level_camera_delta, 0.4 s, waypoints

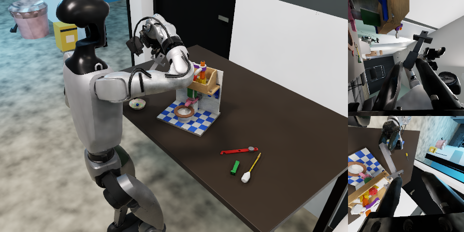R -91 464 1033, -21 70 68, -63 -63 45, 42. L -124 622 1035, 79 -56 -25, -47 -81 35, 25. Camera 783, 0 60 80, 100 0 0

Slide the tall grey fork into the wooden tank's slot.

R485552468493453445500 L499498499496500498475
